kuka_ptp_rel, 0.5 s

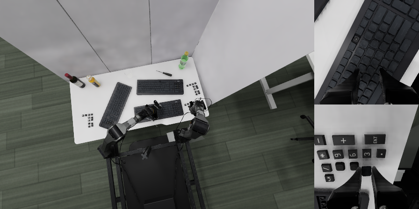R joints -33 94 -38 -4 42 54, 179 -435 31, -4 0 -100, -99 -11 3, 16. L joints -62 124 -91 3 48 -1, 238 -106 54, 10 -18 -98, -87 -50 0, 32. Camera 49 -102 1230, 20 -4 -98, -19 -98 0

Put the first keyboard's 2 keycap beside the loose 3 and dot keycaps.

R: PTP_REL {A1 0.00, A2 0.06, A3 -0.03, A4 -0.02, A5 -0.02, A6 0.00}
R: GRIP(12.2)
L: GRIP(31.2)
